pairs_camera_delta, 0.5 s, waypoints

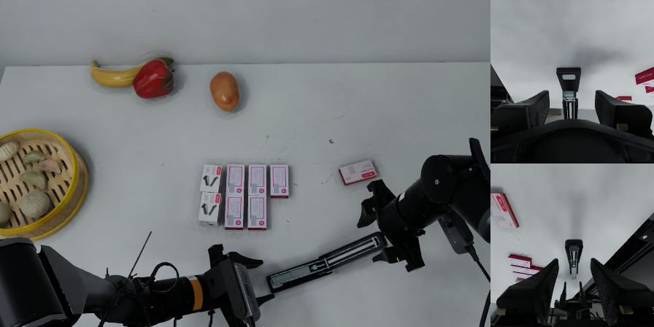R 214 127 735, -22 49 85, 31 86 -41, 54. L 26 205 766, 79 1 61, -31 -86 41, 54. Camera 830, -3 -43 -90

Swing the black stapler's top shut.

R: grip=+1 | L: position x=-1 y=+6 z=+3 rotation rx=-0.3 ry=+0.0 rz=+0.2 grip=+1
